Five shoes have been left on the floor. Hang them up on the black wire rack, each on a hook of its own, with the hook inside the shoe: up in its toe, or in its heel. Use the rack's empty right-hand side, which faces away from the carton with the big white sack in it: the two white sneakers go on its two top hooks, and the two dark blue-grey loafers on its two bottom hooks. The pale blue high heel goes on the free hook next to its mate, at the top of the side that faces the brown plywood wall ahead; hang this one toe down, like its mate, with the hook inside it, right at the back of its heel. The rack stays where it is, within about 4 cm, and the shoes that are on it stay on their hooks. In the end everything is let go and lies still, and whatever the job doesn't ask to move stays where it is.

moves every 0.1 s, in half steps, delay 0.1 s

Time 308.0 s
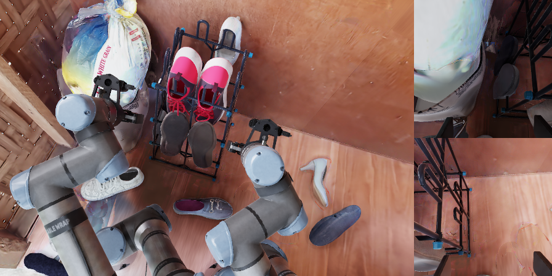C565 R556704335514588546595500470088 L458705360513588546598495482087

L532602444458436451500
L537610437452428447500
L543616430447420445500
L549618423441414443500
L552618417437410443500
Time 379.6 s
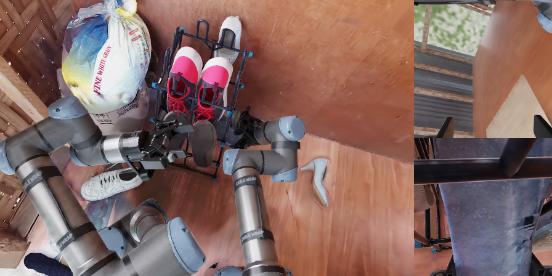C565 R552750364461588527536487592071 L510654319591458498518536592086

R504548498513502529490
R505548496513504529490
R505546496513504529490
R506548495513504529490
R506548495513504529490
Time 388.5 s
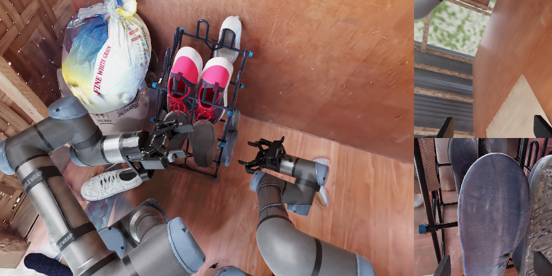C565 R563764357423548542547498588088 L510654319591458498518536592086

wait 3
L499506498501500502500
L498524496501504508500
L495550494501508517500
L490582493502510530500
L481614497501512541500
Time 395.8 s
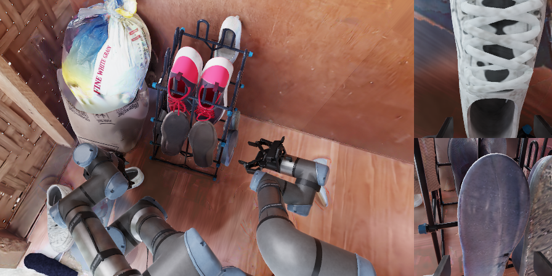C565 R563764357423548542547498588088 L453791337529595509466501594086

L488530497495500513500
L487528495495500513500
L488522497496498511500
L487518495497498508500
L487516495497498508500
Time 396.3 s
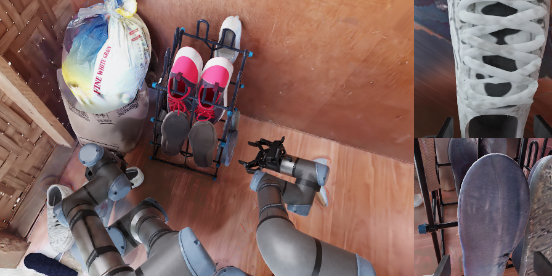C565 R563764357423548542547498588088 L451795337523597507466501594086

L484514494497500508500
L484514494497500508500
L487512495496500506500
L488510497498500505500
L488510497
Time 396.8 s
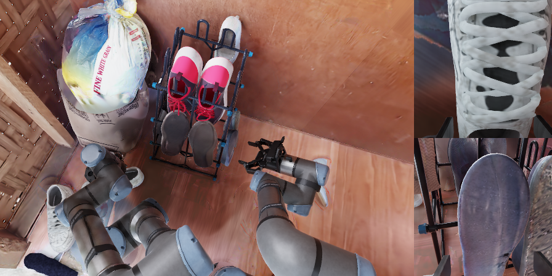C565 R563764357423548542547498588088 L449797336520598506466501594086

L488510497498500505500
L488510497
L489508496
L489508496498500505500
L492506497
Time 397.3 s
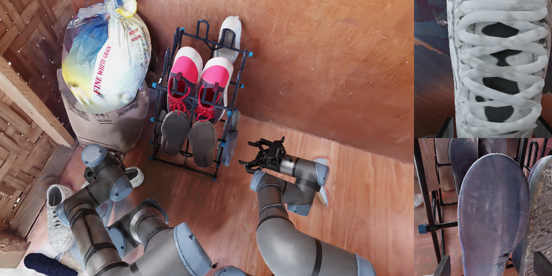C565 R563764357423548542547498588088 L448798335518598505466501594086

L490506498
L493506499
L493506499
L493506499499500503500
L492506497
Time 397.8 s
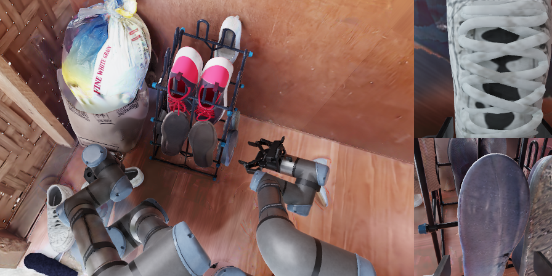C565 R563764357423548542547498588088 L447799335516599505466501594086

L492506497497500503500
L492506497
L492506497498500505500
L492504497
L493504499
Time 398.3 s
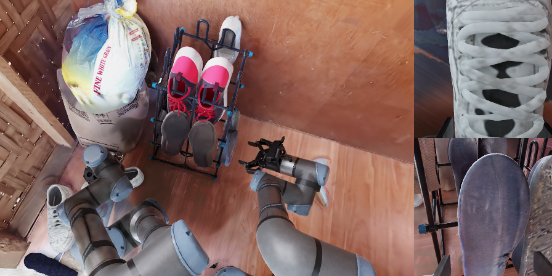C565 R563764357423548542547498588088 L446800335515599504466501594086

L495504498
L496502500
hold
hold
hold
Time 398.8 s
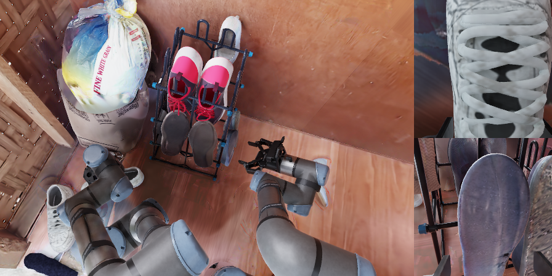C565 R563764357423548542547498588088 L445800335514599504466501594086

L498498501500498500460
L500496500500498500460
L500496500500498500460
hold
L500498500500500500460
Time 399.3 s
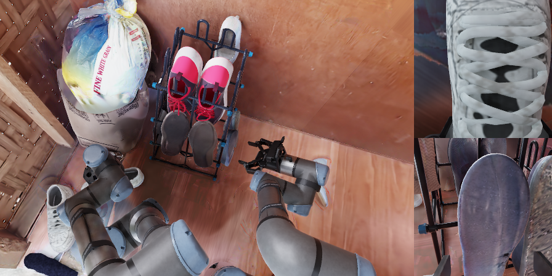C565 R563764357423548542547498588088 L445800334513599504466501594082

L500498500500500500460
L498498501500500500460
hold
L498474501
L500448500
L513408494499502494490
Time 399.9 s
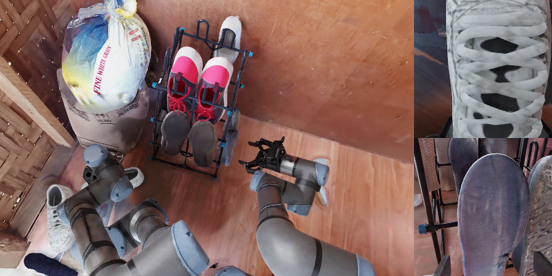C565 R563764357423548542547498588088 L445799334514599503466502594082

L526378488496504486490
L549356482495506474490
L570342475492506462490
L591338472492506453490
L575374477493504461490
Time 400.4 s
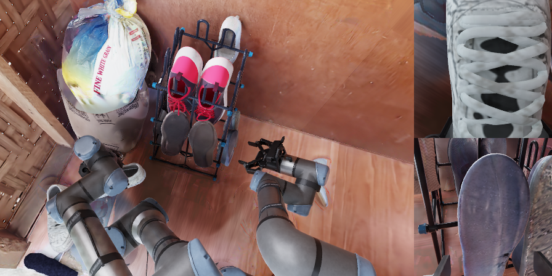C565 R563764357423548542547498588088 L450781333523597501468507594082

L584376477494504459490
L591374478493504455490
L604364482491506451490
L615354483491506445490
L591386487492504458490
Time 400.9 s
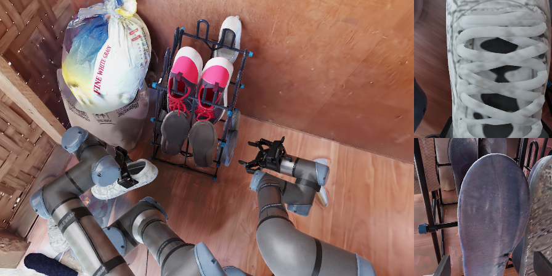C565 R563764357423548542547498588088 L463761329545589496473517595082

L594382488491504456490
L596378489488504455490
L607366489486506449490
L615354487483506444490
L590386490487506456490
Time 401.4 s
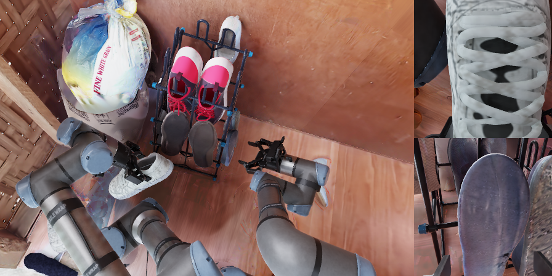C565 R563764357423548542547498588088 L478742327565575490481528594082

L589380488486504454490
L590376486484504450490
L597362480482504445490
L601348476482504440490
L600340474480502437490
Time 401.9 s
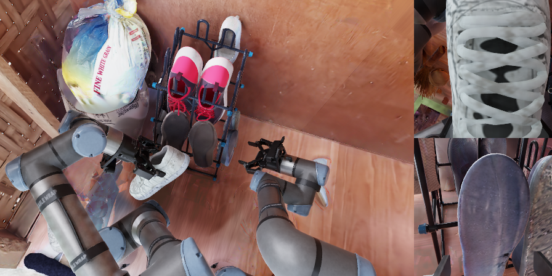C565 R563764357423548542547498588088 L493723325582555483493539592082

L576376479485502452490
L573374478485500452490
L572370474484498450490
L576356468482498445490
L578342465480496441490
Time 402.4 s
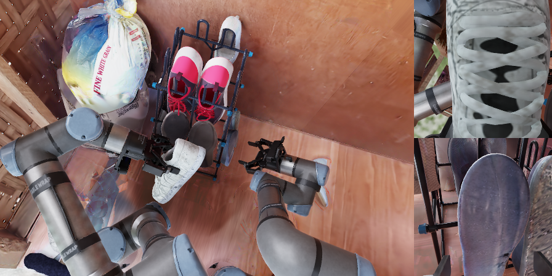C565 R563764357423548542547498588088 L506702321593528478506547588082

L578334458476494438490
L558372469481496454490
L555368466480494452490
L553364463480494452490
L558350454476494447490
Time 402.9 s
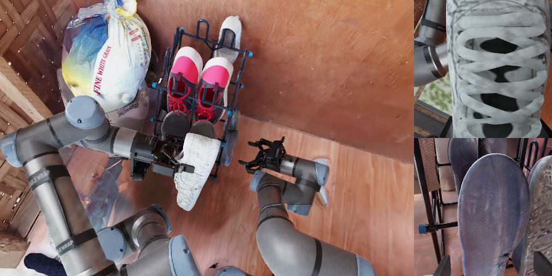C565 R563764357423548542547498588088 L516680315598498479519552583082

L556350453477492449490
L552354455476492452490
L536394468483494466490
L524430480487496477490
L513462490492498488490
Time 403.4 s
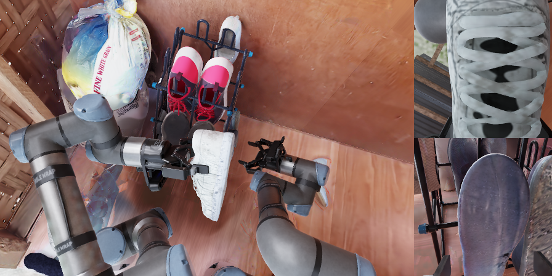C565 R563764357423548542547498588088 L524659308595472484530555578082

L505482496497500493490
L502494499
hold
hold
hold
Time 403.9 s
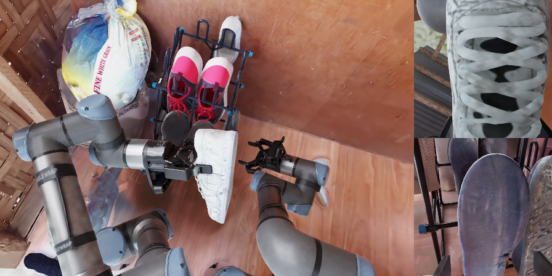C565 R563764357423548542547498588088 L525655307593468485532555577082

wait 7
R499498503
R501494506
R500484511496498502500
R501472517
R502458523493498503500
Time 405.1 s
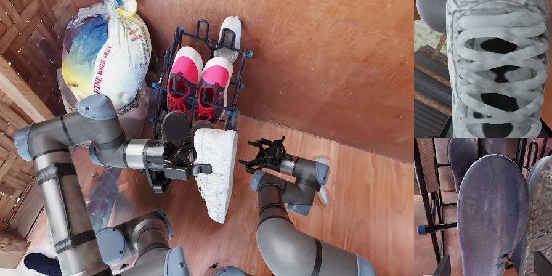C565 R563763358423548542547498588088 L525655307593468485532556577082

R502444528491498504500
R501428532488498503500
R500414533486496504500
R498398534485496505500
R496384530483496506500
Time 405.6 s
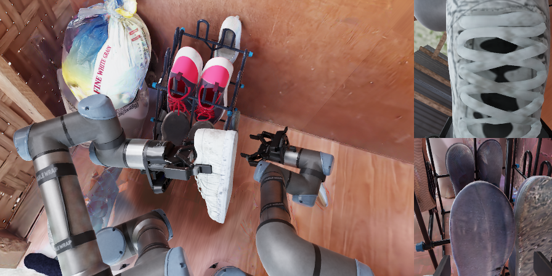C565 R563755362421548538546504589088 L525655307593468485532555577082

R492368526481496506500
R489354518479496507500
R484342509479496507500
R479330498477496508500
R474318486477496508500
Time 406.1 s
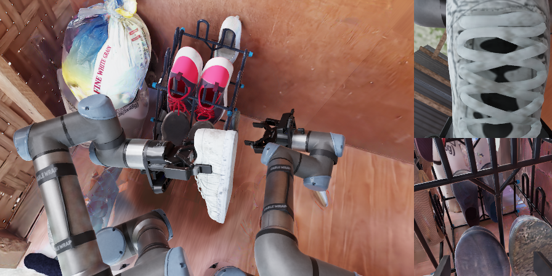C565 R562735366419549532544515589088 L525655307593468485532555577082

R470310472477494508500
R465302457477494508500
R461298443477494508500
R456294428475496509500
R453296411475496509500
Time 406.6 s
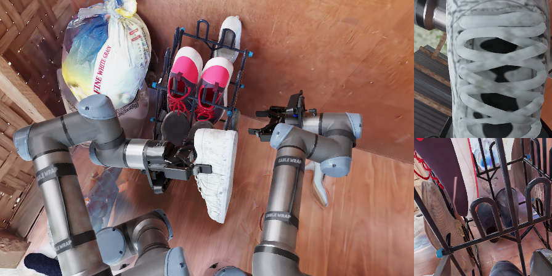C565 R557707361416549523540527587088 L525655307593468485532555577082

R449298398475496509500
R448304385477496508500
R446312375477496508500
R445320369479496507500
R445332365479496507500
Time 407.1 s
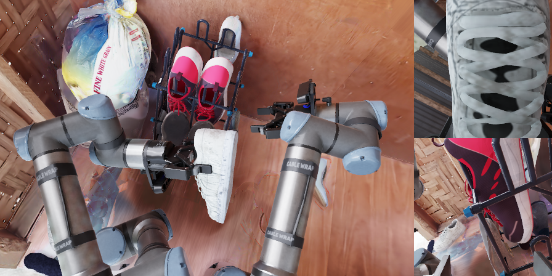C565 R550677346414548515537540584088 L525655307593468485532555577082

R448344361481496506500
R449360363483496506500
R453374367485496505500
R457390377485496505500
R462406388486496504500
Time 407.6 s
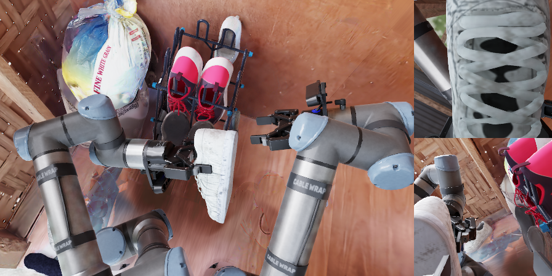C565 R542655326412546509534549580088 L525655307593468485532555577082

R467422403489498505500
R475440421493498503500
R481458443
R488472464
R493484479
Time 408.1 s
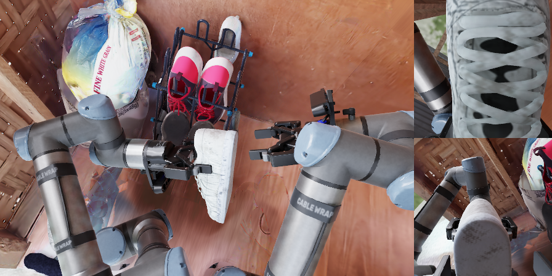C565 R538644313411545505532554578088 L525655307593468485532555577082

R497492488
R498496495
R498496496
hold
hold
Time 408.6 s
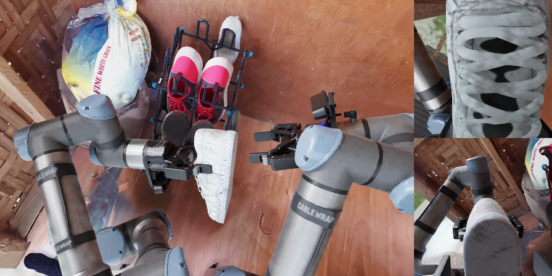C565 R537642311411545505532555578088 L525655307593468485532555577082

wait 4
R489504505
R478508510
R468512512
R466512513
R462514513
R462514513
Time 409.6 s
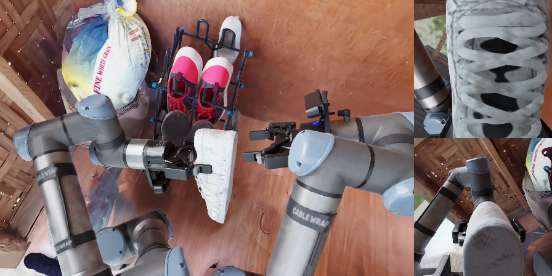C565 R534643312411545505532554578088 L525655307593468485532555577082

R464514512
R467512510
R471512509
R472514506
R475514503
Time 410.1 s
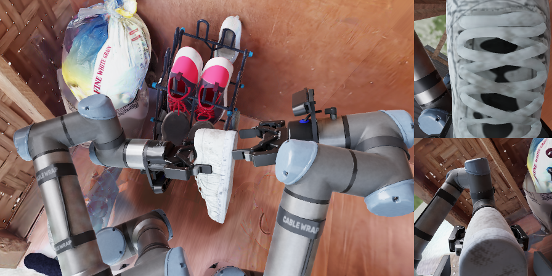C565 R529644313411545505532554578088 L525655307593468485532555577082

R481512502
R483512501
R485512500
R485514500
R487514499
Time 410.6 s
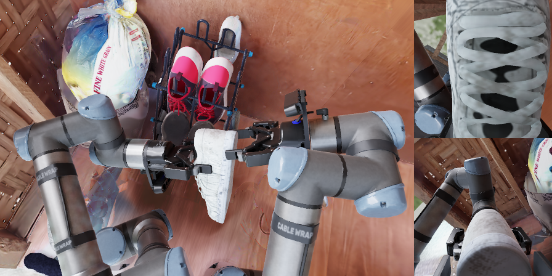C565 R526646313411545505532554578088 L525655307593468485532555577082

R488512499
R488512499
R491510500
R491510500
R491510500
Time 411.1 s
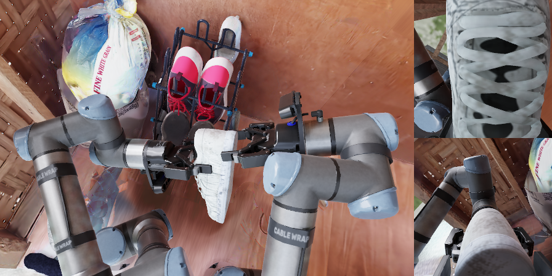C565 R524647313411545505532554578088 L525655307593468485532555577082

R491510500
R493510499
R494508501
R494508501
R494508501
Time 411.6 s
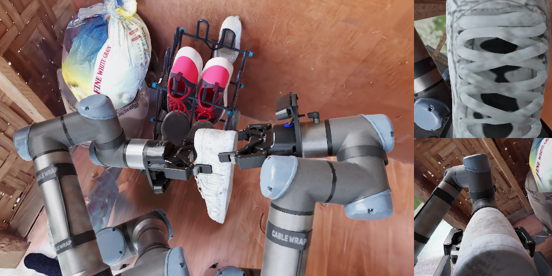C565 R523649313411545505532554578088 L525655307593468485532555577082

R494508501
R494508501
R494508501
R494508501
R495508498
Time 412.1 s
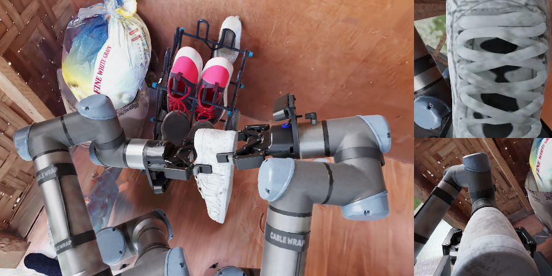C565 R522649313411545505532554578088 L525655307593468485532555577082

R495508498
R496506500
R498506501500500500460
R498504501500500500460
R498504501500500500460
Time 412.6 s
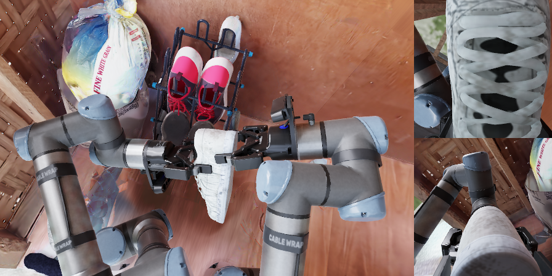C565 R521650313411545505532554578088 L525655307593468485532555577082

hold
R500502500498500501460
R500502500498500501460
R500502500498500501460
hold
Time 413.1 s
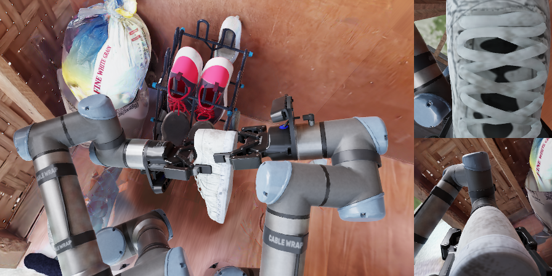C565 R521650313411545505532554578080 L525655307593468484532555577082

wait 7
L501500502498498501514
L501500502498498501505
L501500502498498501505
L501500502500498500505
L501500502501498502505
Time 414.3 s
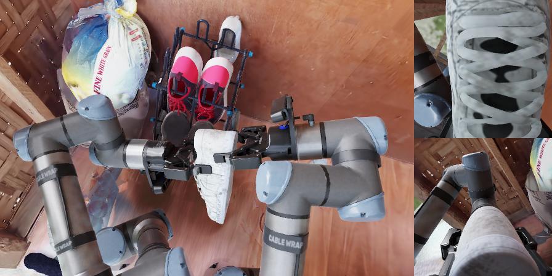C565 R521650312411544505532555578080 L525655307593468485532556577085

hold
hold
hold
hold
hold
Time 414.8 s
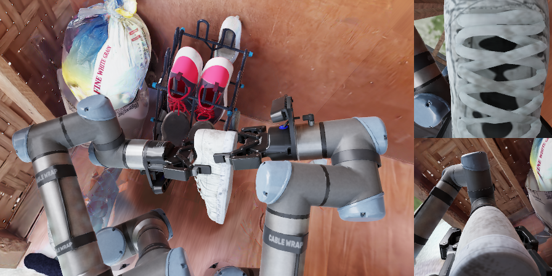C565 R521651313411544505532555577080 L525655307594468485531556577087

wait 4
R511494500 L492504501
R520488500 L482506504
R528484498 L475508503
R532482499 L471510504
R532482499 L471510504
R531482497 L473510503
R530484498 L475510503
